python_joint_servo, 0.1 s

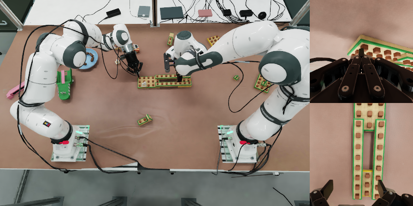R joints 40 9 5 -132 -4 140 -45, 371 -154 124, 0 0 -100, 100 4 0, 88. L joints -26 46 -3 -89 -35 104 -39, 432 117 40, -61 -30 -73, 46 -89 -1, 0. Camera -268 -27 1087, 42 2 -91, 0 -100 -2
right.servo_j([0.690, 0.159, 0.092, -2.296, -0.063, 2.446, -0.789])
right.gripper.move(0.088)
left.servo_j([-0.462, 0.806, -0.045, -1.559, -0.604, 1.822, -0.679])
left.gripper.move(0.000)

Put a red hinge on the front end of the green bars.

right.servo_j([0.674, 0.209, 0.075, -2.220, -0.059, 2.418, -0.703])
left.servo_j([-0.467, 0.840, -0.044, -1.560, -0.619, 1.863, -0.683])
